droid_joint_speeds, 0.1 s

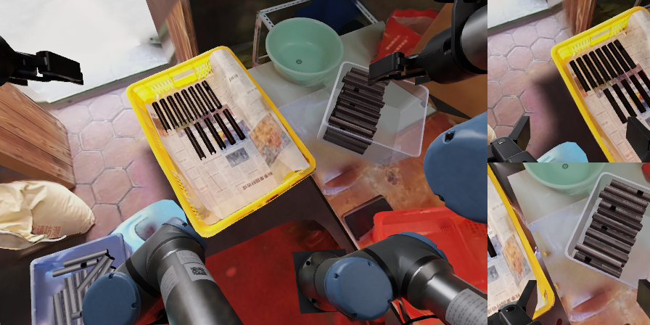R joints -73 -54 -113 -77 82 16, 372 -316 408, 45 -1 -90, -3 -100 0, 88. L joints -46 -53 -110 -85 70 40, 375 301 432, 50 0 -87, -1 -100 -1, 87. Camera 71 -3 759, 38 -4 -92, -6 -100 2

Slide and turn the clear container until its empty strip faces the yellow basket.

[-0.19, -0.06, -0.04, 0.13, 0.07, -0.16, 0.00, 0.00, 0.00, 0.00, 0.00, 0.00, 0.00, 0.00]
